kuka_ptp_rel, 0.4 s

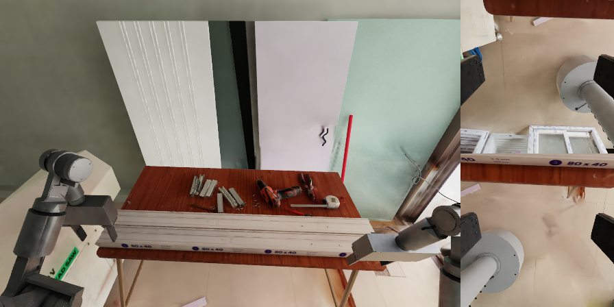R joints 121 -71 -81 -114 23 132 3, 397 -419 209, 25 3 -97, -1 -100 -4, 94. L joints -119 -87 106 -108 -14 136 -21, 477 430 228, -1 1 -100, -2 -100 -1, 94. Torso joints 370. Base. Head 0 36. Camera 55 -2 872, 81 0 -59, -1 -100 0

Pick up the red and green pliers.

SET_base({forward 20.5, left -1.4, turn_left -0.09})
